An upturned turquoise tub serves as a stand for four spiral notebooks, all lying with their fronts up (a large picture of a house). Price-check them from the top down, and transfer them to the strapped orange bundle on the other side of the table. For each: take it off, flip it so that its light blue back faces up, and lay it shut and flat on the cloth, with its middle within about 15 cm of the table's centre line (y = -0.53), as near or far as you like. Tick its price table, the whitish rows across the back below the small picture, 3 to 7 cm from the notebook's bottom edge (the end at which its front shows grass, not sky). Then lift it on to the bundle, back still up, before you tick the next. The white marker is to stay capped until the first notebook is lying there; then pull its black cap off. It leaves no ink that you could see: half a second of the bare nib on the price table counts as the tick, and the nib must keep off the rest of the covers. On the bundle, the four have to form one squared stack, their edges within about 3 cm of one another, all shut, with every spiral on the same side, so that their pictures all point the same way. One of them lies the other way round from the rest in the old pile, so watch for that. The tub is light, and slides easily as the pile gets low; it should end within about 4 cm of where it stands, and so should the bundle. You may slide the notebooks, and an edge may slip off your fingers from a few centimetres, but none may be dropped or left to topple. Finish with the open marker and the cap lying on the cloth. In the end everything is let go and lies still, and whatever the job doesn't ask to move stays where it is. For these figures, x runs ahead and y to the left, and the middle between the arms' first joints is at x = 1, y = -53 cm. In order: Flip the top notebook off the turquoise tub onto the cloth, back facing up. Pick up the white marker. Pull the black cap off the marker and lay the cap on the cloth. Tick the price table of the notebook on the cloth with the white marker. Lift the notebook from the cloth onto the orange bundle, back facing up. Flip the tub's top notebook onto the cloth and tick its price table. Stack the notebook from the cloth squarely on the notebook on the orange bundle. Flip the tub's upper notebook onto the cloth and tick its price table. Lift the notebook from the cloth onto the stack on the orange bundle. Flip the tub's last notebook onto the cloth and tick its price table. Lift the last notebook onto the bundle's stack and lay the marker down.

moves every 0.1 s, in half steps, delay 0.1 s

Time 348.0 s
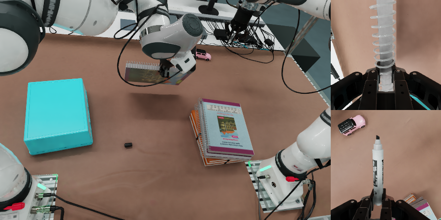C552 R617647476495600492584500446017e660562370 L527658416490583554502555416020e439559322

L504534462561508487490
L505536468549508485490
L503536480529504484490
L501540492516500484490
L502542502506496485490
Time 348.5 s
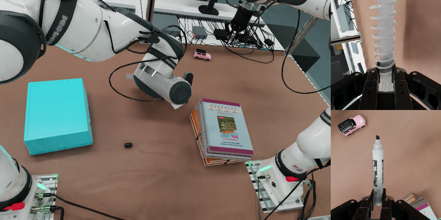C552 R617647476495600492584500446017e660562370 L527668410495563577495577437020e441559320

L503544509504494484490
L505532507502494484490
L508520503502494484490
L512504502502494484490
L514494502502496484490
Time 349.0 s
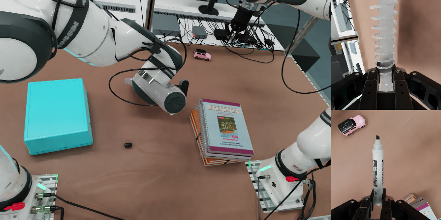C552 R617647476495600492584500446017e660562370 L526676411495563578495578437020e443561322

L514488502502496484490
L514488502502496484490
L514488502502496484490
L514488502502496484490
L514490502502496486490
L510490501501496490490
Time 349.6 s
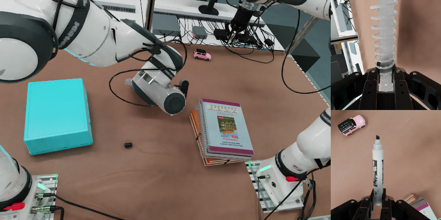C552 R617647476495600492584500446017e660562370 L527676411496562578498578438020e444561322

L506492501501498494490
L502494500
hold
hold
L496498499
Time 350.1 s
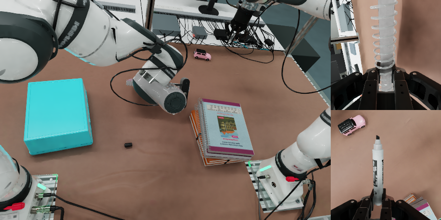C552 R617647476495600492584500446017e660562370 L528675411497562578501578438020e444562323

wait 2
L498500498
L498504500
L500516502499496504490
L501530506499492506490
L502544510499488508490
L504558513499486510490
L508564513499486510490
L510566512497486508490
L509558509497490506490
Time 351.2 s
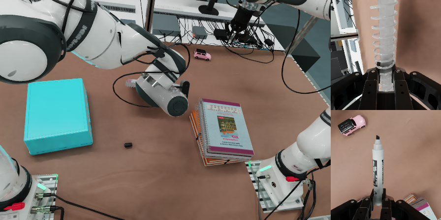C552 R617647476495600492584500446017e660562370 L528679412492561579501579439020e447564325

L507550507497492504490
L505542507497492504490
L503536507497494504490
L501530506499494504490
L501528504499494504490
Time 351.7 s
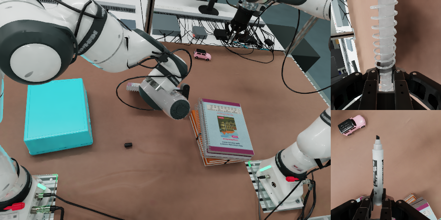C552 R617647476495600492584500446017e660562370 L528684413490562578501579438020e450567327

L501524504499496504531
L501522504499496504531
L501522504499496504531
L502526500497496504520
L503532496495498503507
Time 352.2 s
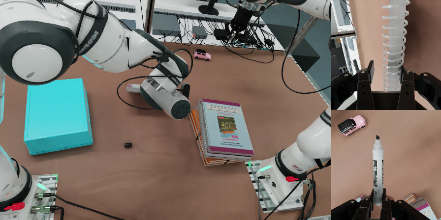C552 R617647476495600492584500446017e660562370 L528683414489560579502580440051e451567328

L501532496
L500528498
L500520502
L497514504
L497510504
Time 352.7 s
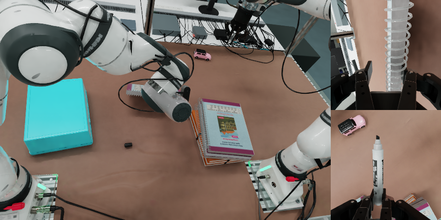C552 R617647476495600492584500446017e660562370 L529686413488561579500579439051e452569329

L495506503
L495504503
L494504501
L494504499
L495514491
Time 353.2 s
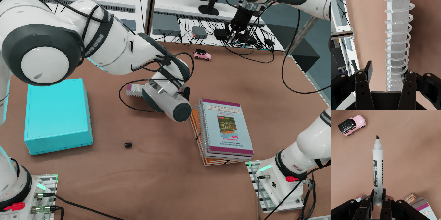C552 R617647476495600492584500446017e660562370 L529687413488561578501579439051e453569329

R498500500 L496524483
R473506488495504505490 L497548467
R449510476490506511490 L497568455
R402520455483512520490 L498584447
R364528437476516527490 L498592447
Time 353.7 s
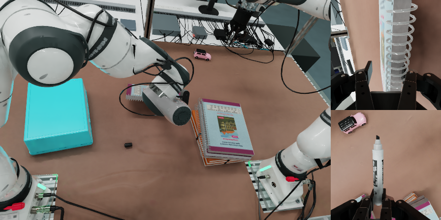C552 R612647473491599490583502444017e659562370 L529696408487564576503577436051e455572331

R341536428471520530490 L498582457506502501500
R331540426469522532490 L499568467506504501500
R330542430467522533490 L501546478508504501500
R330542432467522533490 L506530487508504501500
R330542434467524533490 L508514489508504499500
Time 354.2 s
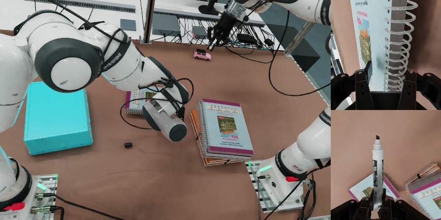C552 R583653458469591474575508435017e656563372 L528712402486564575503576435051e461579334

R330540434467524533490 L510508489508506499500
R330540432467524533490 L511498477508506499500
R330538432464522535490 L511492465508508499500
R330536432464522535490 L511488451508508499500
R330536432464522535490 L511488439506508499500
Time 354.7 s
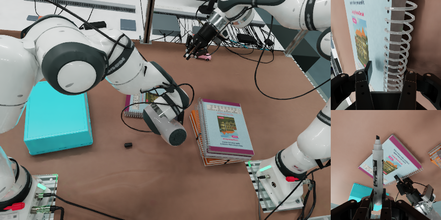C552 R552660444445575463564509424017e651568376 L528714400485564576503577436050e463581334

R330536432465522533490 L506480432506506501500
R330536432465522533490 L500474431504506501500
R330534434466520535490 L495472441
R330534434468520536490 L489468452
R333536439470518536490e438572537 L485468463
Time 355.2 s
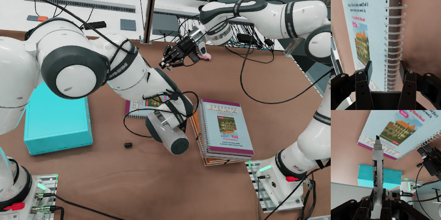C552 R525665431428555459552505415017e645574381 L531714394487563577502578437050e464580332

R337538441471518534490e432580536 L483470467
R355548452480514527490 L478476468
R370556462485510520490 L476480468
R387564471492506515490 L474484468
R398568477494504511490 L474484468
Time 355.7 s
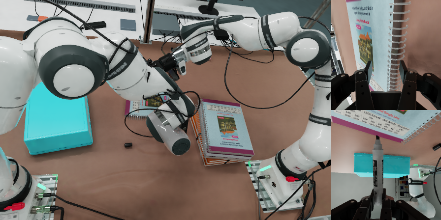C552 R501677416418539458545499411017e635585385 L532712393488562577503578438050e463579331

R408566480497504510490 L476486470
R414564481497504510490 L477490476
R428544491497504510490 L482496485
R443528500497504510490 L489502494
R456510510497506510490 L496506501
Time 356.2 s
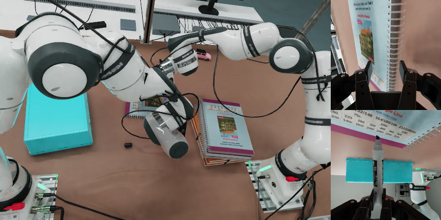C552 R491688410418538458545499411017e628594387 L529709389488562578501579438050e462576329

R466498513499506508490 L501508504
R470494514499504508490 L503508505
R472494510499504508490 L503508505
R473496508497504508490 L504508503
R475498506497504506490 L506508503
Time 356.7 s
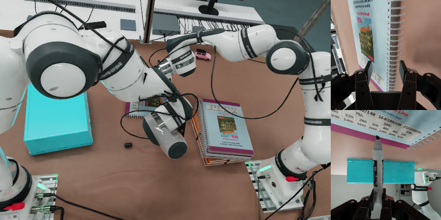C552 R490688411417537459544500410017e627597387 L529709389488562578501579438050e462576328

R477502505497502506490 L506508501
R481504503 L506508501
R488504502 L506508501
R493502503 L506508501
L506506501
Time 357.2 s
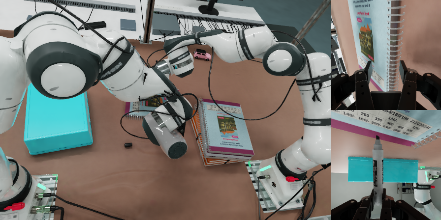C552 R486689412415534459543500410017e625599388 L528709389487562578501579438050e462576328

R502496500 L508504503
R504494499 L508502503
R505496497 L506502503
R505496497
R505496497
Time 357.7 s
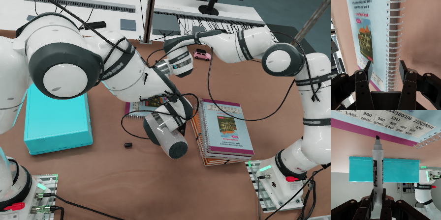C552 R486689412415534460543500410017e625600388 L529710389487562578502578438050e462576329

R505496497
R505496497
R507496497
R507498497
R507498497
R506498499
R506498499
R506498499
R507500497
R507502497
R507502497
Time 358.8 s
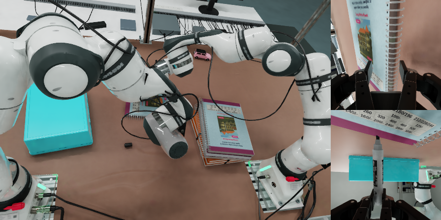C552 R486688412415534459543500410017e625600388 L529710389487562578502578438050e462577329

R506502499
R504502501
hold
hold
hold
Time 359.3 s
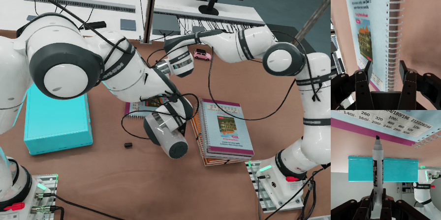C552 R487688412415534459543500410017e625599388 L529710389487562578502578438050e462577329

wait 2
R500502502
R500504502500502500490
R503512507
R505520509500504500490
R506528511
R506530511
R504530511
R503528509
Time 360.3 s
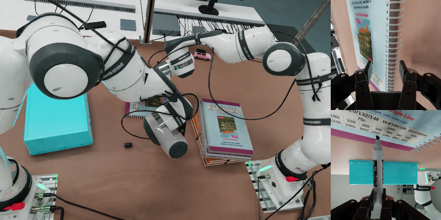C552 R489691413416535460543499410017e626599388 L529710389487562577502578438050e462577329

R501526508
R499526510
R497522510
R493518507
R491514507
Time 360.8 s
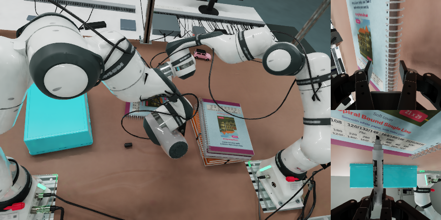C552 R491694413416536460542499409017e626600389 L529710389487562577502578438050e462577329

R491514505
R491514505
R491514505
R491512505
R491512505
R491510507
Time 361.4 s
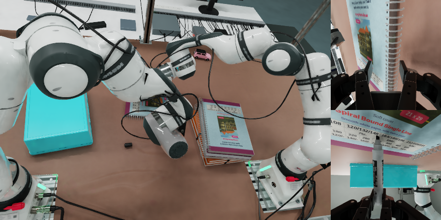C552 R491694413415534460542499409017e626601389 L529710389487562577502578438050e462577329

R491510507
R493508507
R497506508
R501504508
R503504509
